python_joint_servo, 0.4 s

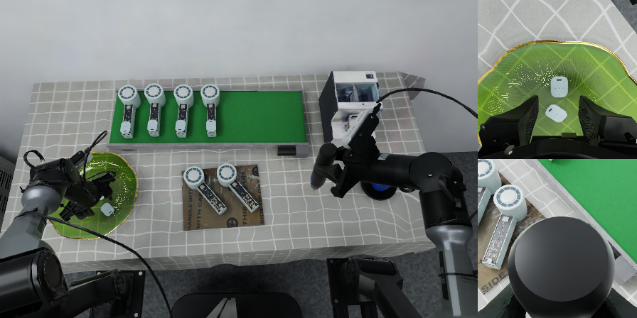R joints -11 58 -49 40 67 -70, 227 -198 244, 42 55 -72, 78 -63 -2, 37. L joints 15 83 -39 -3 50 -27, 210 346 64, 1 1 -100, -69 72 0, 48. Camera -9 7 857, 38 -3 -92, -5 -100 1
right.servo_j([-0.192, 1.014, -0.860, 0.707, 1.176, -1.215])
right.gripper.move(0.037)
left.servo_j([0.266, 1.447, -0.679, -0.051, 0.870, -0.474])
left.gripper.move(0.048)

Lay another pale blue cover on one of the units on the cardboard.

right.gripper.move(0.000)
left.servo_j([0.270, 1.459, -0.670, -0.050, 0.860, -0.462])
